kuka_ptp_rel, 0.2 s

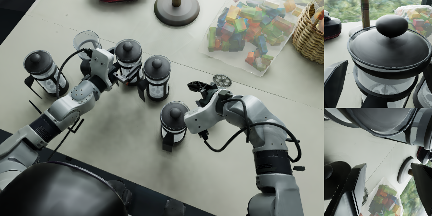R joints -63 -48 44 25 -18 -39 48, 370 -50 129, 35 65 -68, 34 59 74, 50. L joints -28 46 -27 6 -51 4 5, 422 160 115, 96 -27 -13, -27 -96 1, 82. Camera 83 -70 686, 37 14 -92, 35 -94 0

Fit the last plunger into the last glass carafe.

R: PTP_REL {A1 -1.43, A2 -2.42, A3 2.81, A4 1.73, A5 -8.64, A6 -7.80, A7 -1.35}
L: PTP_REL {A1 0.08, A2 0.41, A3 0.19, A4 -1.29, A5 -0.25, A6 1.02, A7 0.70}
L: GRIP(83.2)
